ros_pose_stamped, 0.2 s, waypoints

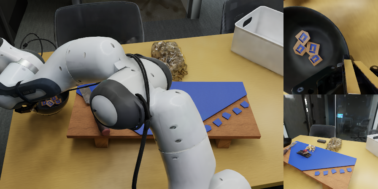R 524 497 110, 17 -7 -98, -87 46 -18, 4. Camera -253 185 920, 70 -9 -71, -13 -99 0
pose: {position: {x: 0.5241, y: 0.4965, z: 0.1098}, orientation: {x: -0.516, y: 0.852, z: -0.075, w: 0.053}}
gripper: {position: 0.0036}

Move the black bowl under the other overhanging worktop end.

pose: {position: {x: 0.5207, y: 0.4961, z: 0.1169}, orientation: {x: -0.516, y: 0.853, z: -0.069, w: 0.045}}
gripper: {position: 0.0003}
